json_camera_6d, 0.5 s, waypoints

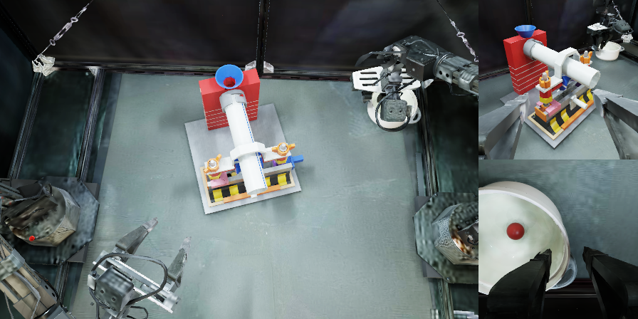R 334 -151 1003, 0 35 94, -100 1 0, 28. L -121 128 698, 50 -78 38, 87 45 -22, 59. Camera 943, 0 -36 -93
{"right": {"position": [0.334, -0.151, 1.003], "rotation": [0.007, 0.937, -0.349, -1.000, 0.007, -0.001], "gripper": 0.028}, "left": {"position": [-0.121, 0.128, 0.698], "rotation": [0.000, -0.433, -0.901, 0.867, 0.449, -0.216], "gripper": 0.059}}

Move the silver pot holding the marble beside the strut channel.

{"right": {"position": [0.335, -0.146, 1.006], "rotation": [-0.005, 0.934, -0.356, -1.000, -0.004, 0.003], "gripper": 0.028}, "left": {"position": [-0.121, 0.128, 0.698], "rotation": [0.000, -0.433, -0.902, 0.867, 0.448, -0.216], "gripper": 0.060}}
